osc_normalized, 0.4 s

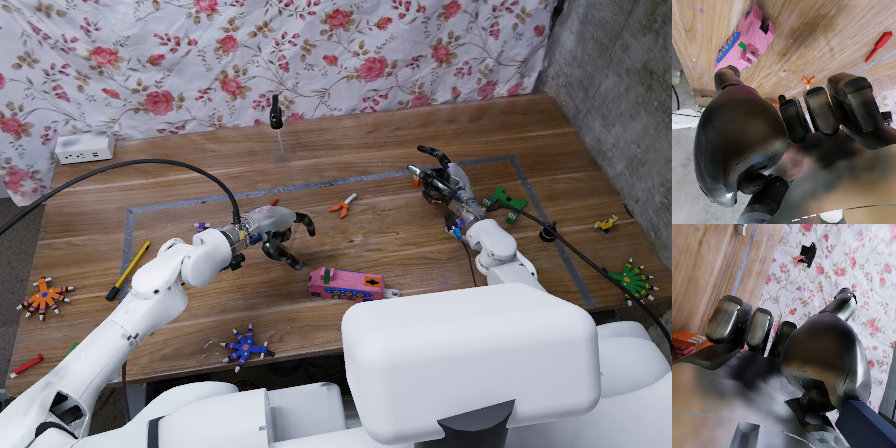R 685 -195 159, 52 82 25, -83 41 37, 95, tips -10 -119 240, -14 -235 238, 9 -149 145, 31 -152 139, 49 -153 126. L 481 88 144, -12 -48 -87, 97 -26 1, 71, tips -40 132 229, -42 217 226, -17 158 128, 3 162 122, 21 171 111. Camera -174 120 1060, 61 -9 -78, -15 -99 0

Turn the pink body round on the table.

[0.000, 0.000, 0.000, 0.000, 0.000, 0.000, -1.00, 0.000, 0.000, 0.000, 0.000, 0.000, 0.000, 0.000, 0.000, 0.000, 0.000, 0.000, 0.000, 0.000, 0.000, 0.000, -0.034, -0.109, -0.292, 0.009, 0.005, -0.014, -0.52, 0.000, 0.000, 0.000, 0.000, 0.000, 0.000, 0.000, 0.000, 0.000, 0.000, 0.000, 0.000, 0.000, 0.000, 0.000]
